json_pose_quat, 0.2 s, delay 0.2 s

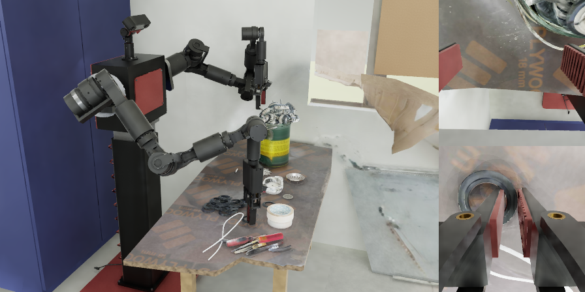R 542 -252 29, 0 -1 -100, 63 -78 0, 13. L 373 472 247, 1 2 -100, 1 -100 -2, 86. Camera 939 -1676 849, -32 88 -34, 94 34 0
{"right": {"position": [0.542, -0.252, 0.029], "rotation": [0.002, 0.944, 0.331, -0.003], "gripper": 0.013}, "left": {"position": [0.373, 0.472, 0.247], "rotation": [0.008, -1.000, -0.003, -0.007], "gripper": 0.086}}

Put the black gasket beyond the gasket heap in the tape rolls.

{"right": {"position": [0.543, -0.252, 0.051], "rotation": [-0.002, 0.944, 0.329, -0.001], "gripper": 0.002}}
